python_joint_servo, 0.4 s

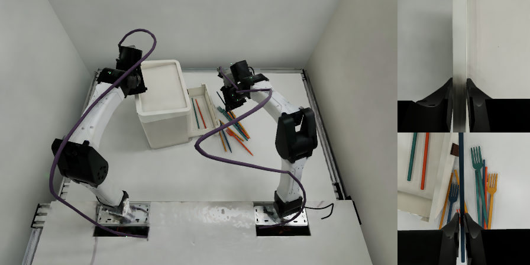R joints 21 113 95 -43 -10 -5, 426 -116 124, 37 31 -87, 49 -87 -10, 4. L joints -14 94 96 -50 -20 -20, 415 254 262, 69 18 -70, 25 -97 0, 15. Camera -175 12 950, 50 0 -87, 1 -100 0
right.servo_j([0.365, 1.978, 1.666, -0.751, -0.172, -0.085])
right.gripper.move(0.004)
left.servo_j([-0.243, 1.635, 1.676, -0.878, -0.355, -0.350])
left.gripper.move(0.015)

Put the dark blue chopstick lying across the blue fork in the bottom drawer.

right.servo_j([0.364, 2.238, 2.060, -0.935, -0.207, 0.124])
right.gripper.move(0.000)
left.servo_j([-0.240, 1.655, 1.687, -0.893, -0.348, -0.358])
left.gripper.move(0.000)
